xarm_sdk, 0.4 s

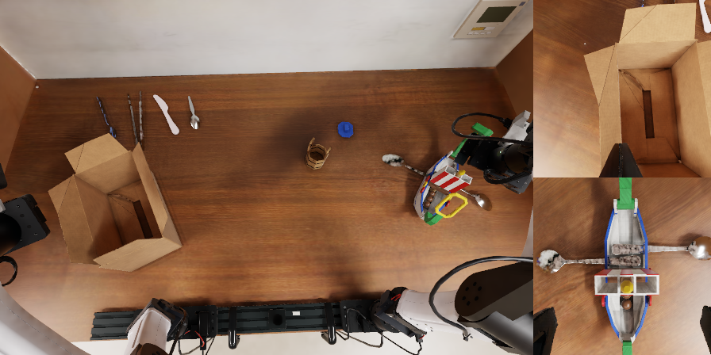R 310 -458 206, 30 -21 -93, -56 -83 0, 90. L 200 418 325, 53 22 -82, 39 -92 0, 0. Camera 67 31 793, 36 -2 -93, -3 -100 0
right.set_servo_cartesian([310.1, -457.9, 205.8, 180.0, -21.4, -34.3])
right.set_gripper_position(816)
left.set_servo_cartesian([200.2, 418.2, 325.1, 179.9, -34.9, 22.9])
left.set_gripper_position(0)

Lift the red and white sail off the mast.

right.set_servo_cartesian([315.6, -461.8, 155.8, 180.3, -18.4, -34.5])
right.set_gripper_position(818)
left.set_servo_cartesian([200.2, 418.0, 325.1, 179.8, -34.9, 23.0])
